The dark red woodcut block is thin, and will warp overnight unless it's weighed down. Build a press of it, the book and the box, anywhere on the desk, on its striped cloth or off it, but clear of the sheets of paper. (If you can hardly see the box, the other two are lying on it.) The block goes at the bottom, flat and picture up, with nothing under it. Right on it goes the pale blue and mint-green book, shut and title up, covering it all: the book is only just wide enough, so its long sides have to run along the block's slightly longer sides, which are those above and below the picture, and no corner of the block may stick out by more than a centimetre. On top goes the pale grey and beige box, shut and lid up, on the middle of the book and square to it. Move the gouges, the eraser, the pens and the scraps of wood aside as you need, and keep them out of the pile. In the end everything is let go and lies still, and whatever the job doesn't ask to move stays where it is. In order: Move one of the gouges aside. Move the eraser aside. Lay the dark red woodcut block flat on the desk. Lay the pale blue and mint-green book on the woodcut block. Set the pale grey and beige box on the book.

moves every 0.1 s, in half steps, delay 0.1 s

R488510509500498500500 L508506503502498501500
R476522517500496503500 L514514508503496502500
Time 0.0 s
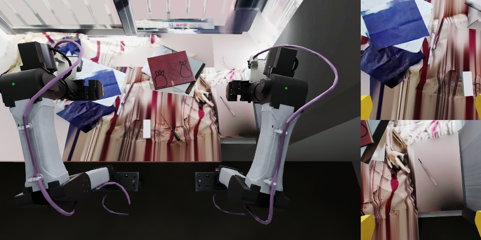C569 R557643328500588548600500498093 L419644330501589546600499501093

R460540522498490503490 L530534513501496498494
R445550525496486505490 L543546516499496494494
R453540524499488504495 L539534512501494496500
R452542523499488504490 L541532512504492495494
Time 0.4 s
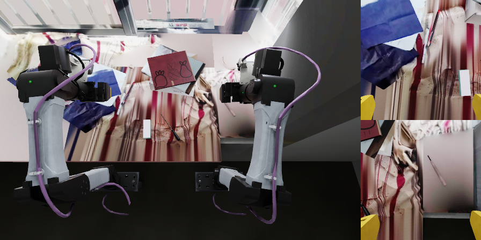C569 R550650330495590544600502506084 L425652331503591542600497499088

R449546523499486504490 L543536513504492495494
R439558523496484505495 L548548510501492493500
R451546520498488503500 L537532508502492494500
R449544516496488505491 L538534507502490494494
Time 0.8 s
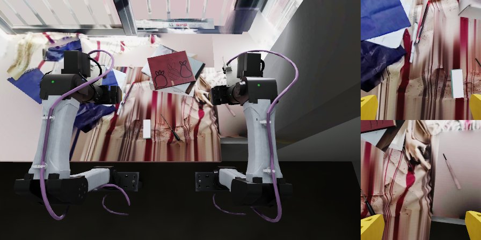C569 R541660332489591539599504516074 L434662332506593537600494498082

R445546512496488505491 L542540505501490496494
R434558507495484506500 L551556499497492495500
R445550505495488506500 L538542500498492496500
R446548501495488506492 L537542498500490497495
